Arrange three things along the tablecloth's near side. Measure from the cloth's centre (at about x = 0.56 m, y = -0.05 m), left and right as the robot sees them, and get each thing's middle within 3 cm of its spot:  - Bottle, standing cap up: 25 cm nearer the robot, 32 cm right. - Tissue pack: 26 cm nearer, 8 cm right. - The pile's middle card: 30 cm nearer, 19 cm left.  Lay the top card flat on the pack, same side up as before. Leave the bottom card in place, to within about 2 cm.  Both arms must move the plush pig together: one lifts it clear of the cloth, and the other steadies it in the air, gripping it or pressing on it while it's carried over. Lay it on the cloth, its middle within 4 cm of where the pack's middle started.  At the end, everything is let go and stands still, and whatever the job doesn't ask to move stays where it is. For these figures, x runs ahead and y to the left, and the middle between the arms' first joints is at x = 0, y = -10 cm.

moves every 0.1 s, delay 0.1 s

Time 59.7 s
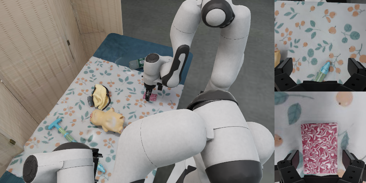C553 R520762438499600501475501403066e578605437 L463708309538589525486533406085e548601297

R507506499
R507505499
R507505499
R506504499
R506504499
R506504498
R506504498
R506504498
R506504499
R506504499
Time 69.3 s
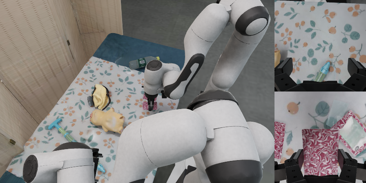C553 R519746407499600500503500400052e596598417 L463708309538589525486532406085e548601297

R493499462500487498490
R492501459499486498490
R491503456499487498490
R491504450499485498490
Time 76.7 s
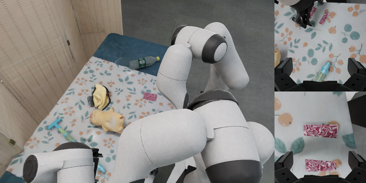C553 R509756324500600497580498441084e561619401 L463708309538589525486532406085e548601297

R513451564500505504500
R517465568501505504500
R518474564500505504500
R517483547499504503500
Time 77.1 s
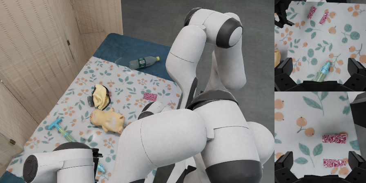C553 R509744340497600497578500437084e572609409 L463708309538589525486532406085e548601297

R516486544499504503500
R514487545498504504500
R513488549498505504500
R512490543499504504500
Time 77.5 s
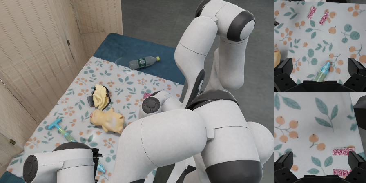C553 R511741352495600494575500434084e581603412 L463708309538589525486532406085e548601297

R512492545499504505500
R512494546499504505500
R512495550499504505500
R511496543500504504500
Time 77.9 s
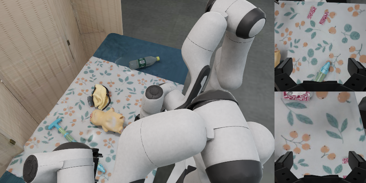C553 R512739364492599492573500432084e589600413 L463708309538589525486532406085e548601297

R510496545500504505500
R510496546499504505500
R510497552499505505500
R509497545500504504500
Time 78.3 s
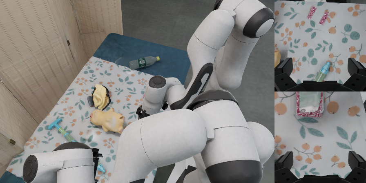C553 R513739375489599490570501429084e595598413 L463708309538589525486532406085e548601297

R509497546500504505500
R509497546499504505500
R509497550499505505500
R509497541499504504500
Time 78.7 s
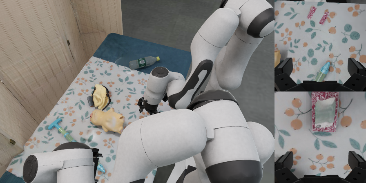C553 R514739388485598489568502426084e600597414 L463708309538589525486532406085e548601297

R510497541499504504500
R510497541499504504500
R510497546498505505500
R510497538499504504500
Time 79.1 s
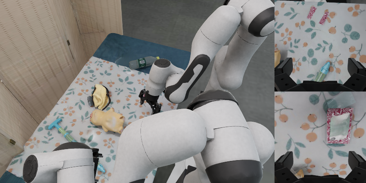C553 R515739401482598488565502424084e603597415 L463708309538589525486532406085e548601297

R510498539499504504500
R510497540499504504500
R510497544498504505500
R509497536499504504500
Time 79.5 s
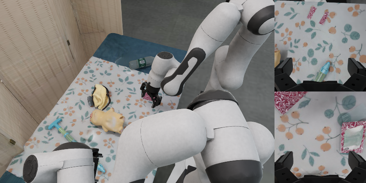C553 R516739413478597487562503421084e604597418 L463708309538589525486532406085e548601297

R509498537498504504500
R509498537498504504500
R509498542498504504500
R509498535498503503500
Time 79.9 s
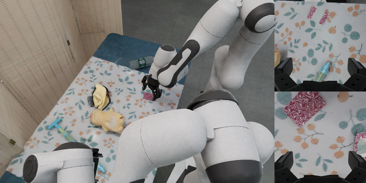C553 R517739426475596486559504419084e605596420 L463708309538589525486532406085e548601297

R509498535498504503500
R509497536497504503500
R509497541497505504500
R507497533497504503500
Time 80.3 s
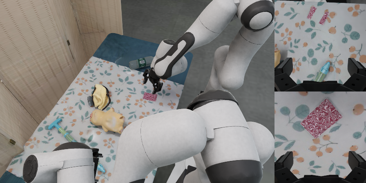C553 R518739438472595487556505417084e605596423 L463708309538589525486532406085e548601297

R506497534496504504500
R504497535495503504500
R504497539494504504500
R502497532495503503500
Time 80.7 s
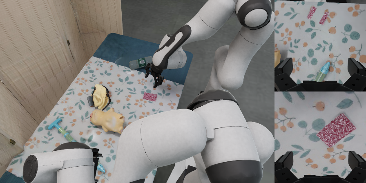C553 R520738450468594487552506415084e606596426 L463708309538589525486532406085e548601297

R502498534495504503500
R501500535495504503500
R502502540494504503500
R501503533495503502500
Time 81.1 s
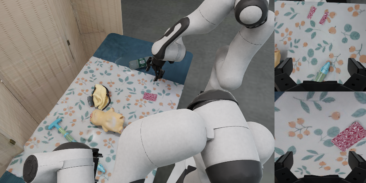C553 R521737461464592486549506413084e606596429 L463708309538589525486532406085e548601297

R501504535495503502500
R500504537495504503500
R500504541494504503500
R500504534495504503500
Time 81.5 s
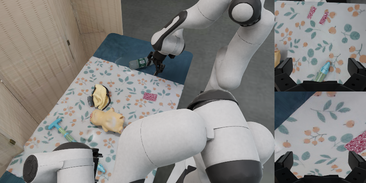C553 R522737473461591485546505411084e603597431 L463708309538589525486532406085e548601297

R500505536495504503500
R500505537495504503500
R500506542495504503500
R499506535495503502500
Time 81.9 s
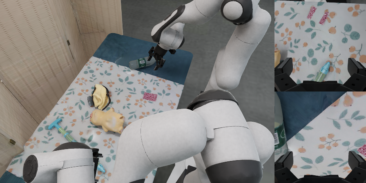C553 R523737485458590485542504409084e599598435 L463708309538589525486532406085e548601297

R499508537495503503500
R499509538495503503500
R499510541495504504500
R498509535496503503500
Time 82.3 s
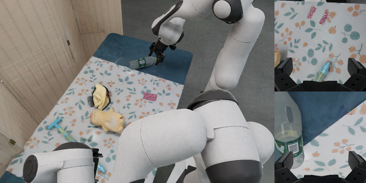C553 R525738496455588484539503408084e594600439 L463708309538589525486532406085e548601297

R498509532496503503500
R497508527496502503500
R496508523496502503500
R496507521496502502500
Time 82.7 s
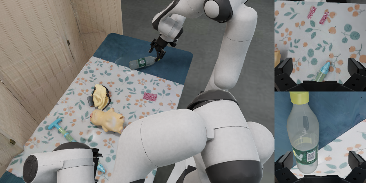C553 R525740506453587484537502407084e589602443 L463708309537589525486532406085e548601297

R496506517496502502500
R496505514496502502500e491507513
R496504511497501503500
R496504509497501503500
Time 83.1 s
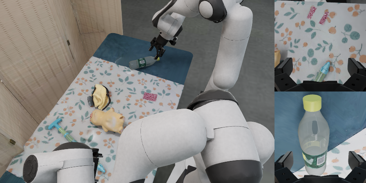C553 R526741511453587484535502406084e587604446 L463708309537589525486532406085e548601297

R496503507497501503500
R495503507497501502500
R494503504497501502500
R494503502497501502500
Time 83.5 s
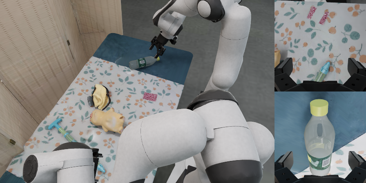C553 R526741514452586484534502406084e586604447 L463708309537589525486532406085e548601297

R494503499497500502500
R494502498497500502500
R494502497497500502500
R495501497497500502500
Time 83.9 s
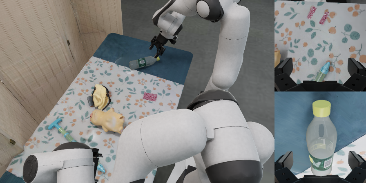C553 R526741515452586484534501406084e586605448 L463708309537589525486532406085e548601297

R495501497497501502500
R495501497497501502500
R495501498497501502500
R495501497497501502500
R495501497497500502500
R495501497497500502500
R495501497497500502500
R495501498497501502500
R495501498497501502500
R496502498
R496502498
R496501498
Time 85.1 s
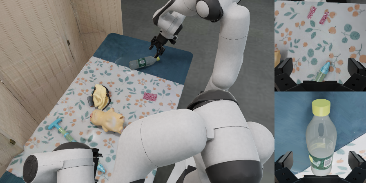C553 R526742514451586483534501406084e585605448 L463708309537589525486532406085e548601297

R496501498
R496501498
R496501498
R490512496
R485524494
R481532493499499501500
R482536494
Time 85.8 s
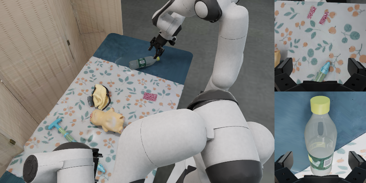C553 R523745513450585482534500406084e582607449 L463708309537589525486532406085e548601297

R484534497
R489524500
R491519502
R492514503
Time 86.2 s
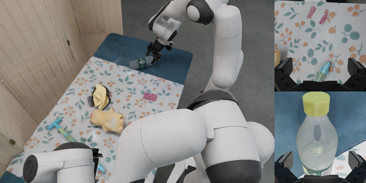C553 R520753511451585480536499407084e576611452 L463708309537589525486532406085e548601297

R492513503
R492512502
R493512502
R493512501
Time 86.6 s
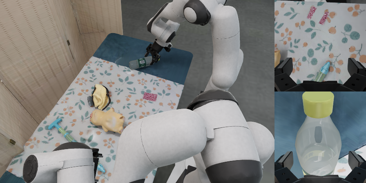C553 R518756510450584480536499407084e574613453 L463708309537589525486532406085e548601297

R494512502
R495511502
R496509502
R497506503
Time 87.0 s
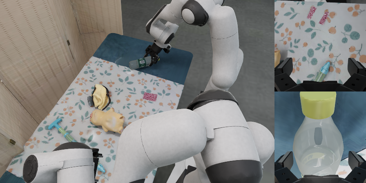C553 R517758510450584480536499407084e572614454 L463708309537589525486532406085e548601297

R498504503
R498503503
R499502503
R499502503
R499502503
R499502502
R498502502
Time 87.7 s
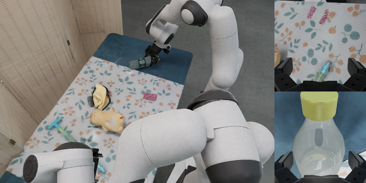C553 R516759510450585480536499407084e571615454 L463708309537589525486532406085e548601297

R498502501
R499502501
R499502502
R499502502
R499502502
R499502501
R499502501
R499502501
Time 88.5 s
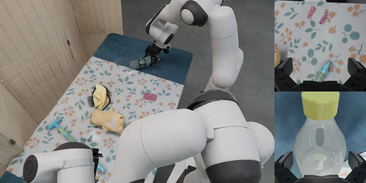C553 R516759510450585481535500406084e571615454 L463708309537589525486532406085e548601297

hold
hold
hold
hold
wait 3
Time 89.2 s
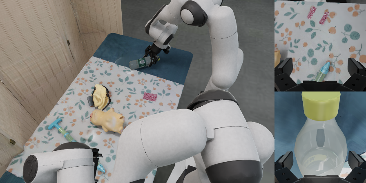C553 R516759511450585482535500406084e571615454 L463708309537589525486532406085e548601297

hold
hold
R500500500500500500460
R500500500500500500460
R500500500500500500460
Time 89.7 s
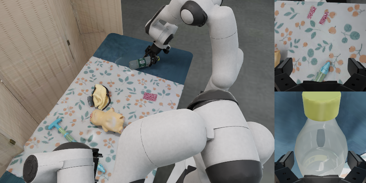C553 R516759511450585482535500406072e571615454 L463708309537589525486532406085e548601297

R500500500500500500460
R500500500500500500468
R501500499500500500471
R500500499500500500472
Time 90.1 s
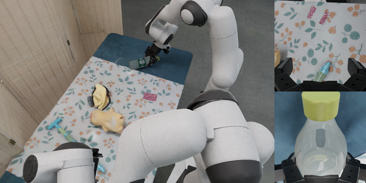C553 R516759511450585482535500406058e571615454 L463708309537589525486532406085e548601297

R500501499500500500472
R500501499500500500472
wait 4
R500481499
R500461499
R503446493500500498490
R504431487500501497490
R507433476503502491490
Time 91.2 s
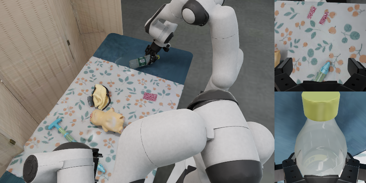C553 R516753512454587482536500407057e575612451 L463708309537589525486532406085e548601297

R510441467505502485490
R513454457506502480490
R515464451507502478490
R518471450507503478490
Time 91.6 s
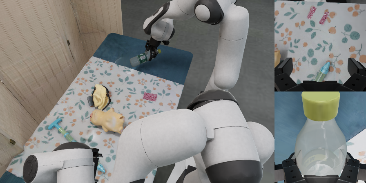C553 R518742505472595489537500407057e584604443 L463708309537589525486532406085e548601297

R520474451508503478490
R522474454509504478490
R522474456509504478490
R523474456508504478490
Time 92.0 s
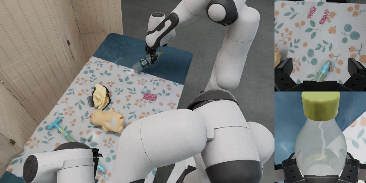C553 R523738493498600499538500407057e591600436 L463708309537589525486532406085e548601297

R523474457508504477490
R523474458509504476490
R523474460511503475490
R521474463512503475490
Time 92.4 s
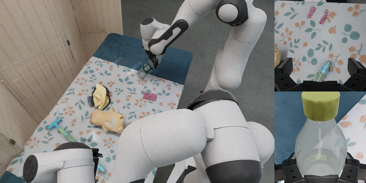C553 R528735480522597506537497407057e595599433 L463708309537589525486532406085e548601297

R520473466513503474490
R520473468513503474490
R520473470514502473490
R519475472514502473490
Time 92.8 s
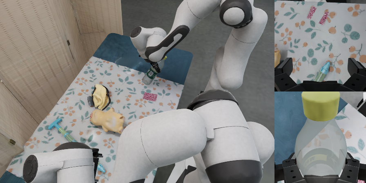C553 R533730467545588514536496407057e593599429 L463708309537589525486532406085e548601297

R519476474515501472490
R518477475515501471490
R517476475516501471490
R515481479516501473490
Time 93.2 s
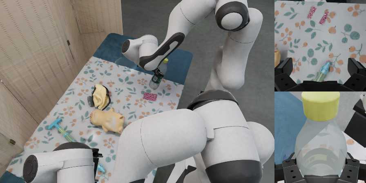C553 R538727456565572522536495407057e585601426 L463708309537589525486532406085e548601297

R513486481515501474490
R509495489512502481490
R507501496509502487490
R505502502507503493490
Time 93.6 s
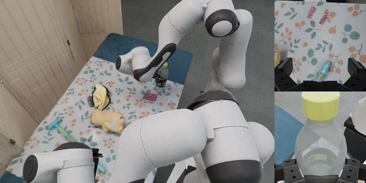C553 R541729450577558528537496407057e575605423 L463708309537589525486532406085e548601297

R505495504507503495490
R504493505506503497490
R503492504506503498490
R503494504505502498490
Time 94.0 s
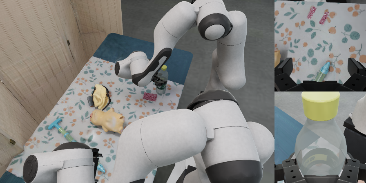C553 R541732450578555528536496407057e571608423 L463708309537589525486532406085e548601297

R503496504505502498490
R503498505505502498490
R503498505505502499490
R503496505505502499490
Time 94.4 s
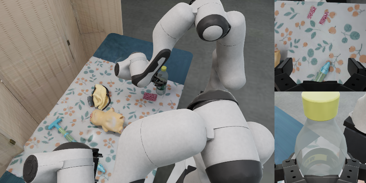C553 R541733450579555528536496407057e569608423 L463708309537589525486532406085e548601297

R504495505505502499490
R504494505505502499490
R504494505505502499490
R504494505505502499490
R504494505505502499490
R504494505505502499490
R504494505505502499490
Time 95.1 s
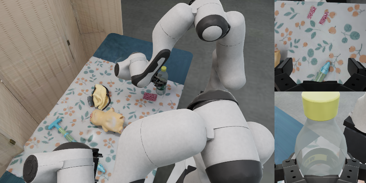C553 R541733450579555528536497407057e569609423 L463708309537589525486532406085e548601297

R504494505504501499490
R503495504503500499490
R503495504
R503495503
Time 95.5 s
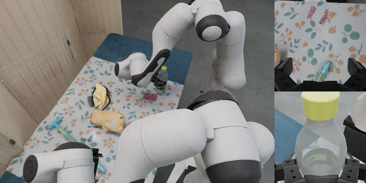C553 R541733450579554528534499406057e569609423 L463708309537589525486532406085e548601297

R502494503
R502494503
R502494503
R502494503
R502494503
R502494503
R502495503
R502495502
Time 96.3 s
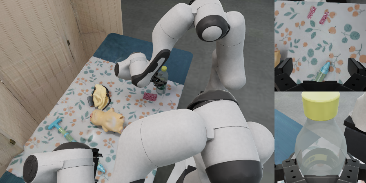C553 R542733451579554529534500406057e569609423 L463708309537589525486532406085e548601297

R502496501
R502496500
R502496500
R502496500
R501497500
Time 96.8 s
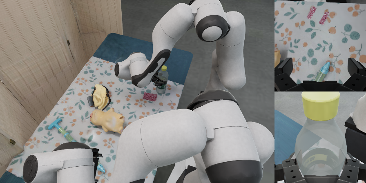C553 R542733451580553529535500406057e569609423 L463708309537589525486532406085e548601297

R501497500
R500498499
R500498499
hold
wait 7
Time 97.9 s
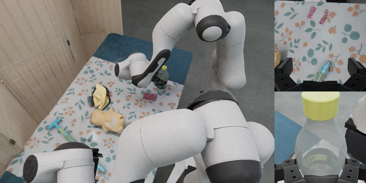C553 R542732451580553530535500406057e569608422 L463708309537589525486532406085e548601297

hold
hold
hold
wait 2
R501501500500500499528
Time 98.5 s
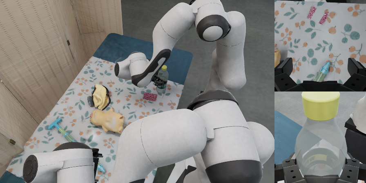C553 R542732451579553530535500406057e570608423 L463708309537589525486532406085e548601297

R501501500500500500528
R501501500500500500528
R500501500500500500521
R498504500499500501511
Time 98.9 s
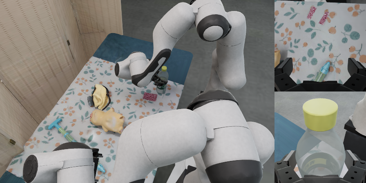C553 R542730451580552530534500406083e570608423 L463708309537589525486532406085e548601297

R498507500
R498509500
R498509500
R498509500
R498509500
R498509500
R498509500
R498509500
R485501495
R472491490
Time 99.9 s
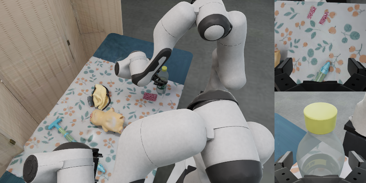C553 R542730451580552530534500406085e570608422 L463708309537589525486532406085e548601297

R459481486
R452473481
R449469479
R449468479499501497500
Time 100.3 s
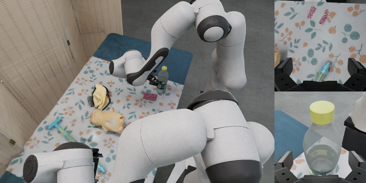C553 R531724448578555531535502407085e569609421 L463708309537589525486532406085e548601297

R463478485499501497500
R477488490499501496500
R489496494499501496500
R496499496498501496500
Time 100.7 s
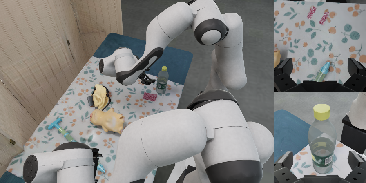C553 R523719445578555531536503407085e566611420 L463708309537589525486532406085e548601297

R498499496498501496500
R498497496498502497500
R497496496498502497500
R497495496498502498500
